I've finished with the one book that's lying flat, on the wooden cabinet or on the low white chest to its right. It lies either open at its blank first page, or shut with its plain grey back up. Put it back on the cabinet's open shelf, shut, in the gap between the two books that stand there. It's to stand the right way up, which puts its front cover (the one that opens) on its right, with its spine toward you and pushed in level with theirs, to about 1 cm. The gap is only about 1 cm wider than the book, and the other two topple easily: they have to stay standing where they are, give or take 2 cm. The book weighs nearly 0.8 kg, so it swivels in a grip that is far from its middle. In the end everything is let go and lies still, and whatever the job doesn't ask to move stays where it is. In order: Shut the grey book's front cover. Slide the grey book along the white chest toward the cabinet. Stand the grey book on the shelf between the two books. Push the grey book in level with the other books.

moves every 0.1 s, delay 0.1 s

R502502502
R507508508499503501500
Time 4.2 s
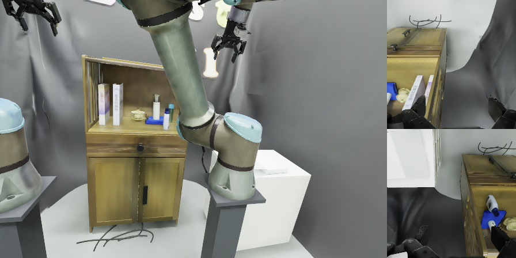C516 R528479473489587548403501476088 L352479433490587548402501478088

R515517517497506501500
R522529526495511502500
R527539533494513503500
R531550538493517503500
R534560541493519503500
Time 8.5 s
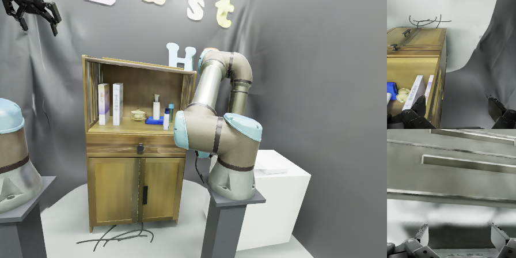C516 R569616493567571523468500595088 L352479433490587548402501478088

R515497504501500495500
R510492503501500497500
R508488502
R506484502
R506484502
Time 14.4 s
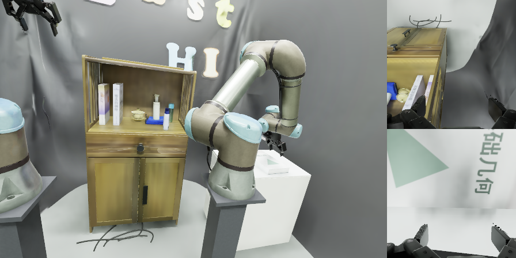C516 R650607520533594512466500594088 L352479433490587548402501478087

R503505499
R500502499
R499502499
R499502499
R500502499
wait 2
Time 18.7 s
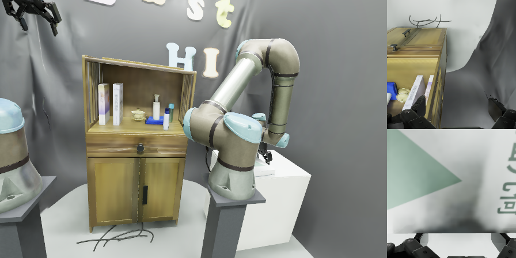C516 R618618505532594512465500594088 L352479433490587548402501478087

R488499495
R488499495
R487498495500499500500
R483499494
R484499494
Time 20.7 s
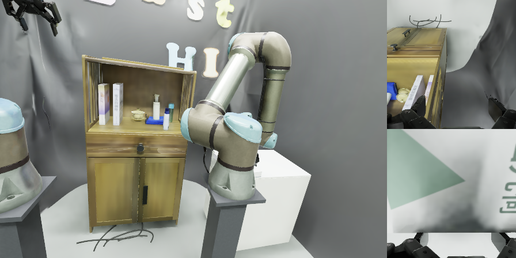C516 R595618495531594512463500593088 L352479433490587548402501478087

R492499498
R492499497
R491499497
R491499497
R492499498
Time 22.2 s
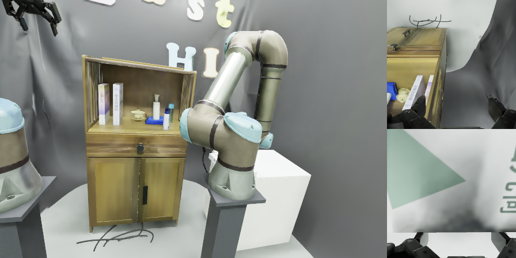C516 R588617492531594512463500593088 L352479433490587548402501478087

R496499499
R496500499
R496500499
R496500499
R496500499
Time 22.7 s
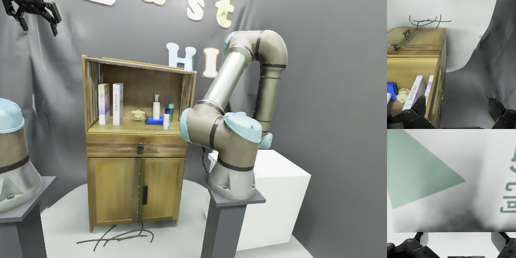C516 R587617492532594512463500593088 L352479433490587548402501478087

R495500499
R496500499
R496500499
R497499499
R497499500
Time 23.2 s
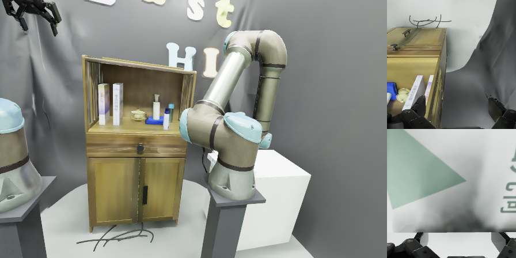C516 R586617491531594512463500593088 L352479433490587548402501478087

hold
hold
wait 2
R505496502
R510493504
R515490505
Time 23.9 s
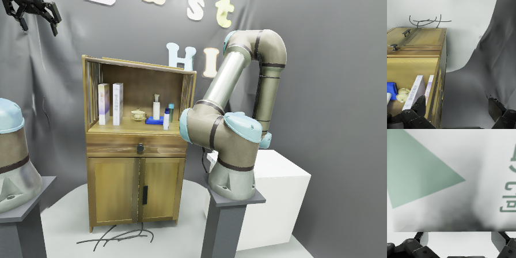C516 R587616492531594512463500593088 L352479433490587548402501478087

R515490504
R514491504
R512490501500501502500
R511488500500502503500
R512486497499502504500
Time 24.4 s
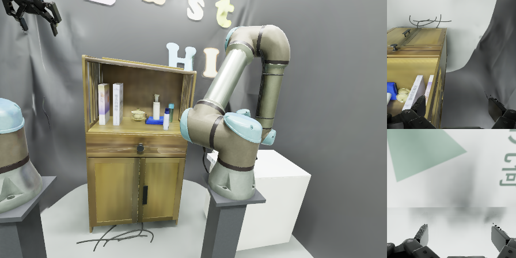C516 R593611492529595511464500593088 L352479433490587548402501478087

R512486498499502504500
R512487497499502504500
R511487498500503504500
R511487497499502504500
R511487498499502503500
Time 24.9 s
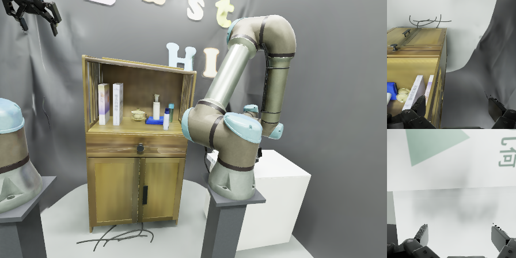C516 R597606491523597509467499595088 L352479433490587548402501478087

R511487497499502503500
R511488497500503503500
R512487497500503504500
R512487497499502504500
R511486497499502504500
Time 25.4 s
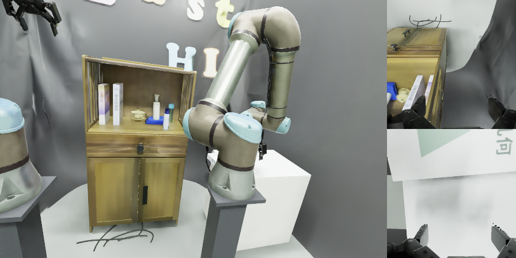C516 R601601490518598508471498596088 L352479433490587548402501478087

R511486496499502504500
R511486497499503504500
R511487497499502504500
R511488497499502504500
R511488497500502504500
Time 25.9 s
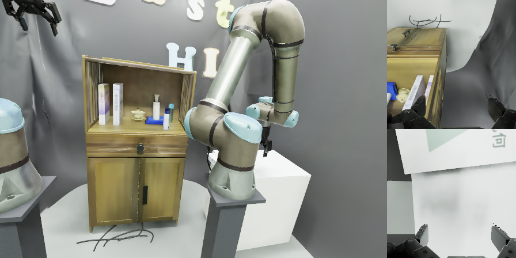C516 R605595488512599505474498597088 L352479433490587548402501478087

R512487497499503504500
R511486497499503504500
R512486497499503504500
R511486497500502504500
R512486497500502504500
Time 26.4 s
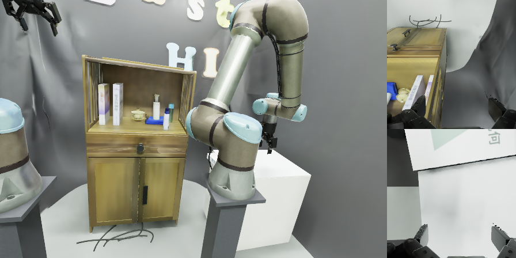C516 R610590487505600504478498598088 L352479433490587548402501478087

R510487497499502503500
R511488497499503503500
R511488496499503503500
R512487496499503504500
R511486496499502504500
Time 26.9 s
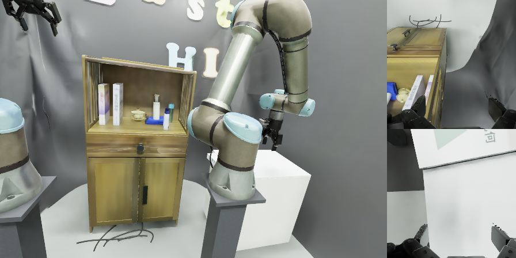C516 R615584485499600502482498598088 L352479433490587548402501478087

R511486497499502504500
R512486497499502504500
R512486497499502504500
R511487497500502504500
R510487496500502504500
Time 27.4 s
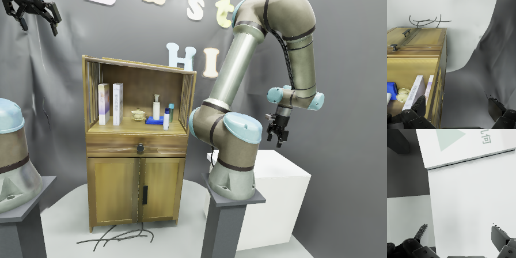C516 R619578484492600501486498599088 L352479433490587548402501478087

R511487497499503504500
R511487497499503504500
R512487497499503504500
R511488496499502504500
R512487496499502504500
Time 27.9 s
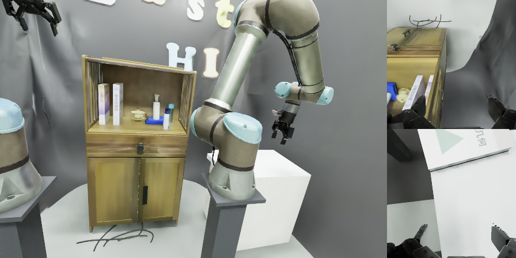C516 R623572482486599500490499599088 L352479433490587548402501478087

R510488496499502504500
R510490496499502503500
R510490497499502503500
R510489497499502504500
R511488496499503505500
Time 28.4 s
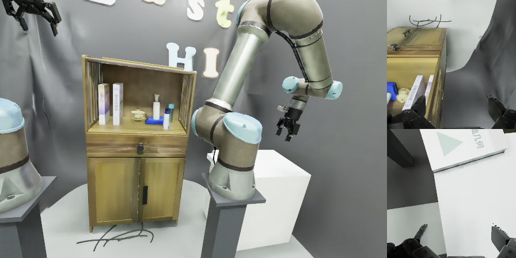C516 R627567481481598499493500600088 L352479433490587548402501478087

R510489496499502504500
R507494497
R503498499
hold
hold
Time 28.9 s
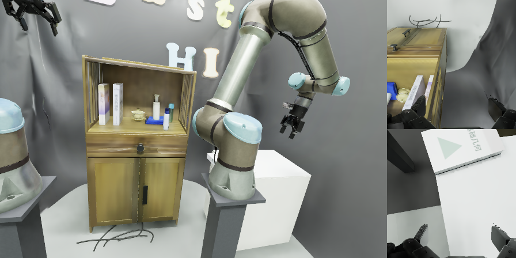C516 R629564480477597498494500600088 L352479434490587548402501479087

L502502504
L508508515500504501500
L518517530499508502500
L530529545498513503500
L543539556498516504500
L555550563498520505500
L567560564498523505500
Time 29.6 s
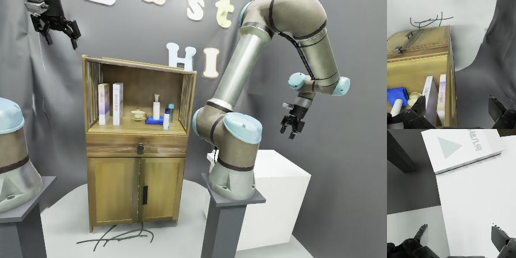C516 R629564480477597498494500600088 L367492453495588548400496498087

L577570560498525506500
L586579552498527506500
L593585542498528507500
L596590530498529507500
L596592516499529507500
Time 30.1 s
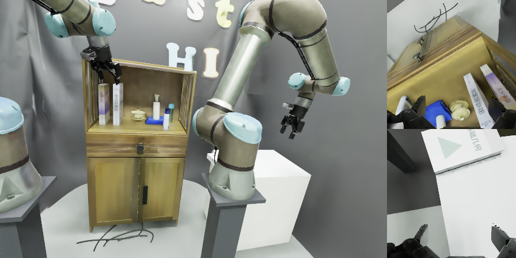C516 R629564480478597498494500600088 L410530476507589544411486543087

L592593502499529507500
L585590489500528507500
L576584479500527507500
L566577473500525506500
L555568470500523505500
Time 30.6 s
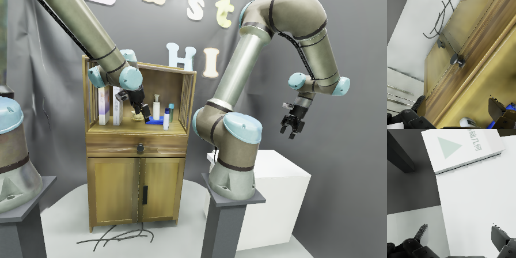C516 R629564480478597498494500600088 L443565471515590540436478573087

L544558469500519504500
L533546471501516504500
L523534477501512503500
L513521486500508502500
L505510494500503501500
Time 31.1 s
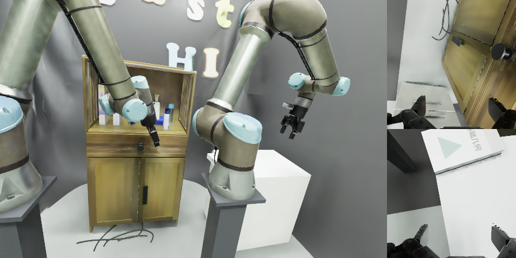C516 R629564480478597498494500600088 L457585460520591537456475586087

L502502498
hold
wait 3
L504500503500501499500
L518500511502505497500
L540501524505510495500
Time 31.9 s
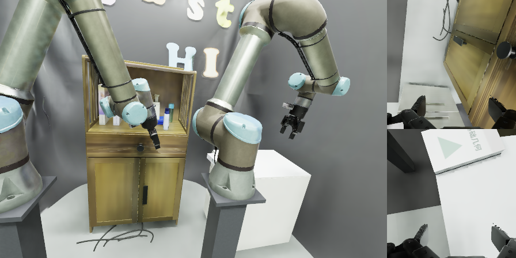C516 R629564480478597498494500600088 L460585460521591537457475587087

L560503536509515492500
L576504544513520490500
L585507548517524489500
L590510550521526488500
L590515549525528488500
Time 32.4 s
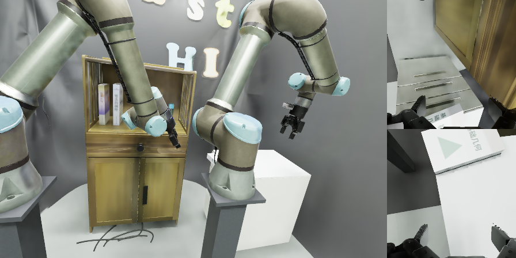C516 R629564480478597498494500600088 L493587479547576544481460590087

L586519544529528488500
L577524536533528489500
L564528525536526489500
L550532514538524490500
L536535502539521491500
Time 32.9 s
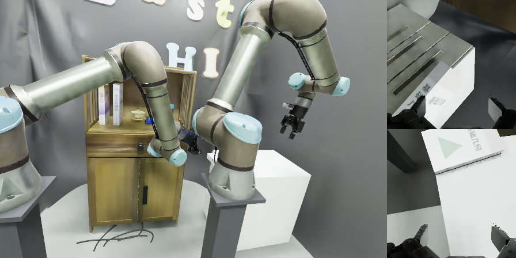C516 R629564480478597498494500600088 L528598494581536547504417556087

L522536493538518492500
L510536485536515493500
L501533481532512494500
L496529479527509495500
L493523482521506497500
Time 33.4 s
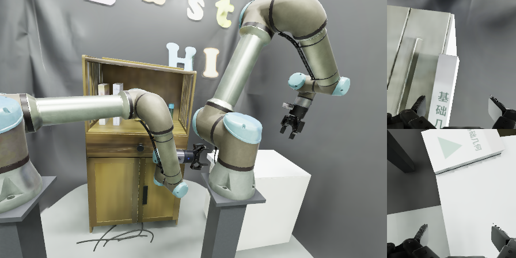C516 R629564480478597498494500600088 L532612487592504539501400508087

L494515488513503498500
L497507495506501499500
L499503498
hold
hold
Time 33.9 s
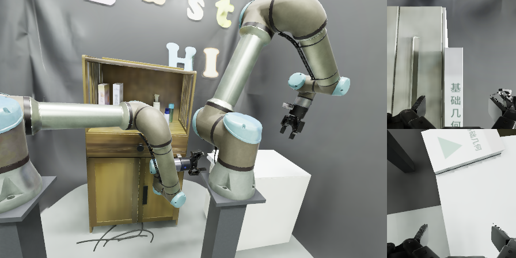C516 R629564480478597498494500600088 L531614485593499538499400499087

hold
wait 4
L505500503500500500490
L511500505500500500490
L516500507500500500491
L516500506
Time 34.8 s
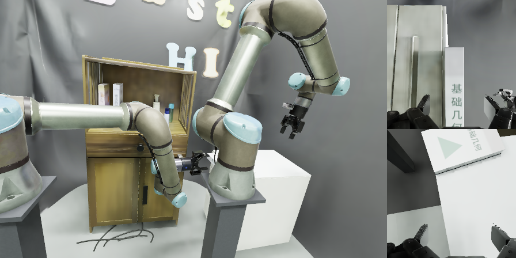C516 R629564480478597498494500600088 L534614486593499538499400499078

L510500504
L510500504500500500484
L510501505500500500484
L514501506500500500485
L512501505
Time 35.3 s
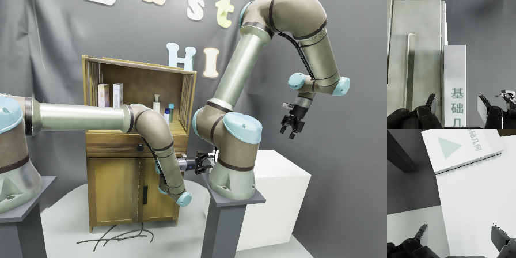C516 R629564480478597498494500600088 L539614488593499538499400499062

L511500504
L510500504
L509500504
L508501504
L507501503
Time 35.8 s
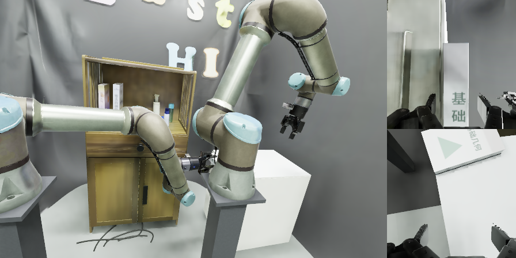C516 R629564480478597498494500600088 L544614490593499538499400499062

L507501503
L506500502
L505500502500500501492
L504500502500500501492
L504500502500500500493
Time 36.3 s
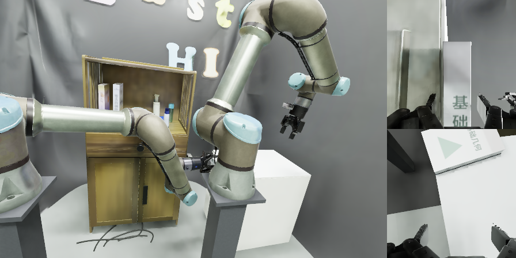C516 R629564480478597498494500600088 L546615491593500538500400499054

L505498503
L504500502
L503500501
L503500501
L503501501
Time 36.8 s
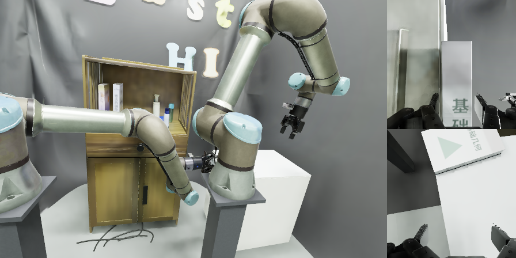C516 R629564480478597498494500600088 L548614492593499538499400499054

L503500502
L502501501
L503500501
L503500501
L503500501
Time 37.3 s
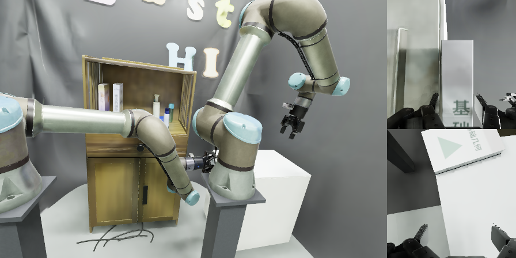C516 R629564480478597498494500600088 L549614492593499538499400499054

L502501501
L502501501
L502501501
L502500501
hold
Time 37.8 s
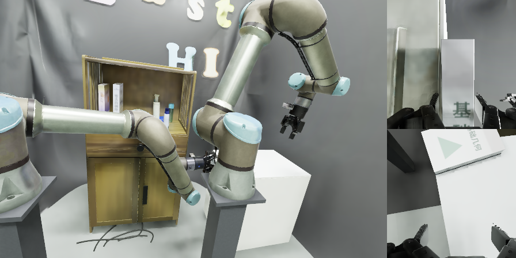C516 R629564480478597498494500600088 L550614492593499538499400499054

hold
hold
hold
L500500500499500500460
L500500500500500500460
L500500500500500500460
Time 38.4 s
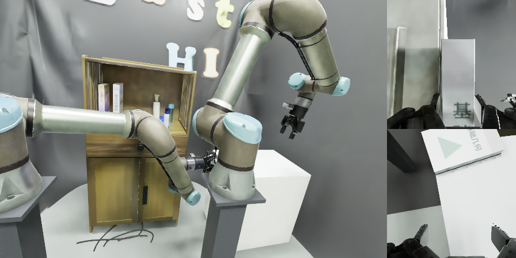C516 R629564480478597498494500600088 L550615492593499538499400500036

L501499501500500500464
L500499500500500500466
L500499500500500500466
L500499500500500500466
hold
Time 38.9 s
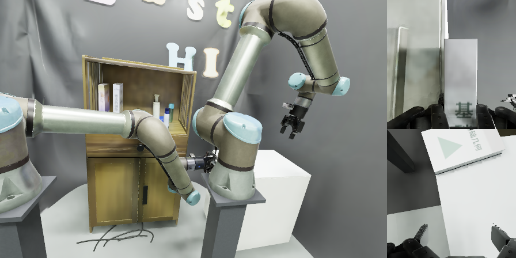C516 R629564480478597498494500600088 L550615492593499538500400500035

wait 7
L499494500
L497488499
L496483499
L497487500
L495488501
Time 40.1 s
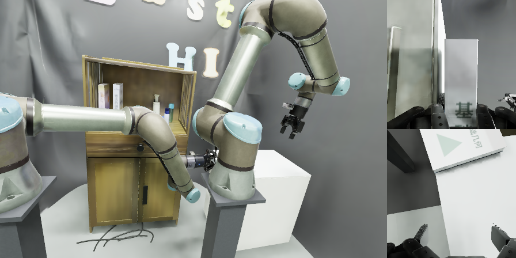C516 R629564480478597498494500600088 L550610492593500538500400500035

L494487500
L491484499
L492484499
L492485499
L494489500
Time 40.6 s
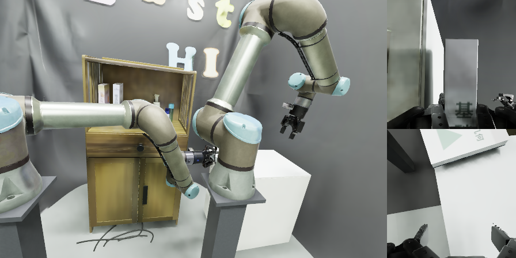C516 R629564480478597498494500600088 L547604492593500538500400500035

L494488500
L493488500
L493488500
L496493500
L498498500
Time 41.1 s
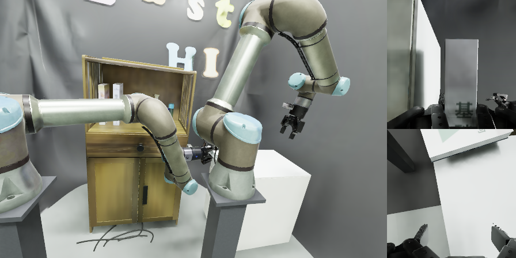C516 R629564480478597498494500600088 L544600491593500538500400500035

hold
hold
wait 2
L495498499501500502490
L490495497502500503490
L486493495503501504490
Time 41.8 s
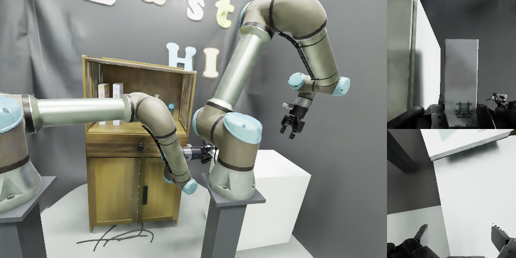C516 R629564480478597498494500600088 L542599490593501537502400499035

L486492494503501504490
L487494495503501504490
L487494495503500504490
L487494495503500504490
L486493494503500504490
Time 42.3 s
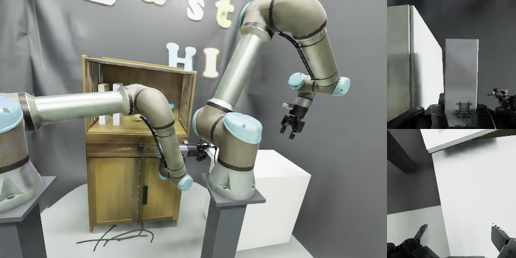C516 R629564480478597498494500600088 L536596488593506537508401494035

L486492495503501504490
L485493495503501504490
L485493495503501504490
L486494494503500504490
L487493495503501504490
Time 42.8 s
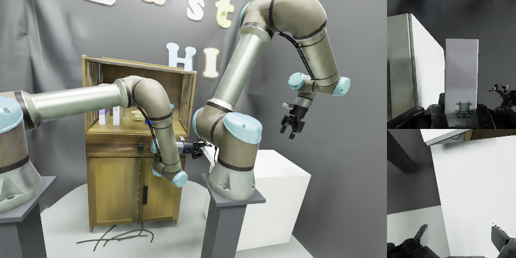C516 R629564480478597498494500600088 L530593485593510536514402489035

L487493495503501504490
L486493495503501504490
L486494494503500505490
L485494494503500505490
L486494495503501505490
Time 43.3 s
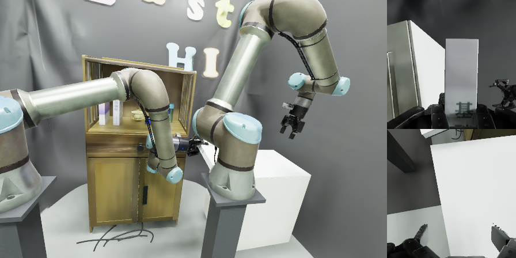C516 R629564480478597498494500600088 L524590483592514536521403485035

L485494495503501504490
L486493495503501504490
L486494495503500504490
L487493495503500504490
L486494495502501504490
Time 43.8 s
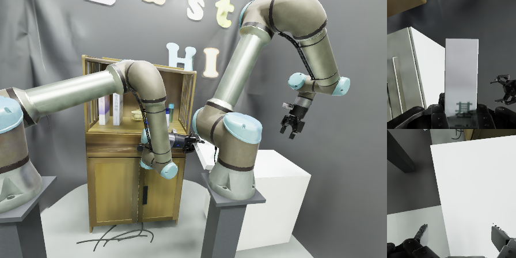C516 R629564480478597498494500600088 L518587481592518536526406480035

L486494495502501504490
L485494495503501504490
L486494494503500505490
L485493495503500505490
L486493494503501505490
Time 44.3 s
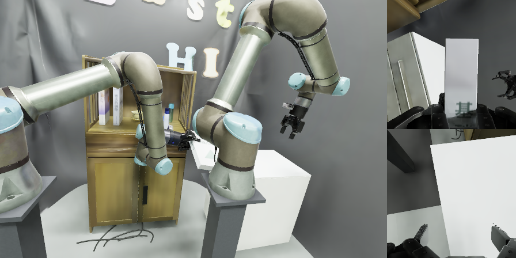C516 R629564480478597498494500600088 L512584478591523536532408477035

L486494495503501504490
L487495494503501504490
L486495495502500504490
L486494495503500504490
L485494495503500504490
